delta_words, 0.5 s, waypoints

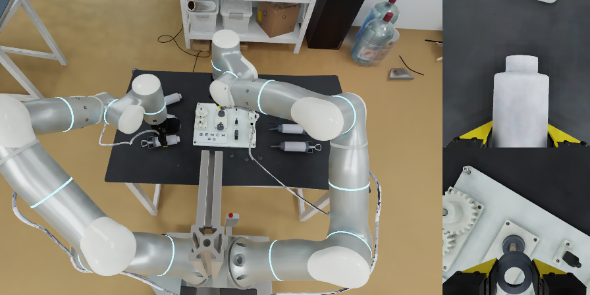R 32 939 769, 0 100 0, 89 0 46, 31. L -240 1013 608, 0 100 0, 17 0 -99, 43. Camera 1034, 2 87 49, 100 -3 0

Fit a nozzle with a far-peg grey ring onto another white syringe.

R right 35 up 24 near 171 tipaway 0 close 11 L right 0 tipaway 0 close 15
